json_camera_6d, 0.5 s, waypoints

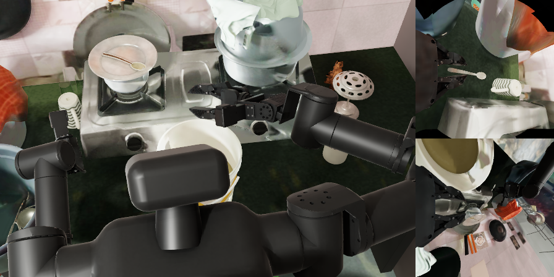R -35 -104 1255, -77 -11 63, -7 -96 -26, 40. L -445 65 1478, -37 10 93, 91 -19 38, 31. Camera 1227, 0 -63 -77
{"right": {"position": [-0.035, -0.104, 1.255], "rotation": [-0.632, 0.246, -0.735, -0.074, -0.963, -0.259], "gripper": 0.040}, "left": {"position": [-0.445, 0.065, 1.478], "rotation": [-0.215, -0.976, 0.017, 0.905, -0.193, 0.379], "gripper": 0.031}}

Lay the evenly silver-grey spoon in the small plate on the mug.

{"right": {"position": [-0.027, -0.090, 1.260], "rotation": [-0.618, 0.274, -0.737, -0.097, -0.957, -0.275], "gripper": 0.040}, "left": {"position": [-0.444, 0.064, 1.478], "rotation": [-0.214, -0.977, 0.015, 0.905, -0.193, 0.380], "gripper": 0.032}}
